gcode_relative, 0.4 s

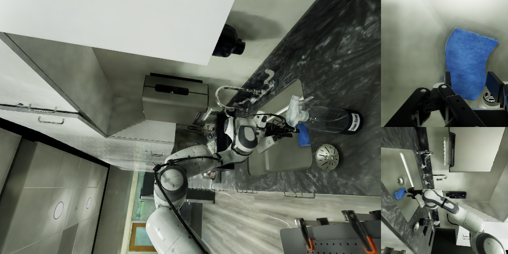R 598 73 -76, -2 -2 -100, 10 100 -2, 52. Camera 130 -600 555, 54 83 -14, 2 -18 -98

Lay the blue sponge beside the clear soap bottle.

G91 G1 X0.1 Y-0.8 Z-22.1 A0.2 B0.0 C0.3 S87.6
